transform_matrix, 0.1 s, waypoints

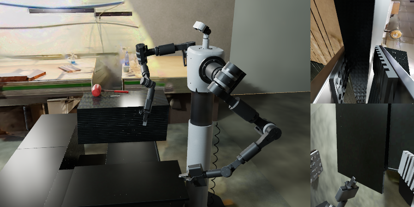R 415 81 278, 26 64 -72, -2 -74 -67, 79. L 212 375 22, 89 -33 -31, 33 -1 94, 22. Camera 534 1775 1031, -10 -93 -34, -99 11 0
right matrix: 0.965 -0.024 0.262 0.415 -0.193 -0.742 0.642 0.081 0.179 -0.670 -0.721 0.278; gripper: 0.079
left matrix: 0.318 0.329 0.889 0.212 0.943 -0.010 -0.333 0.375 -0.100 0.944 -0.313 0.022; gripper: 0.022

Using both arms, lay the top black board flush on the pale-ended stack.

right matrix: 0.965 -0.029 0.261 0.415 -0.195 -0.741 0.642 0.081 0.175 -0.671 -0.721 0.278; gripper: 0.080
left matrix: 0.320 0.304 0.897 0.241 0.942 -0.001 -0.336 0.376 -0.101 0.953 -0.286 0.025; gripper: 0.000
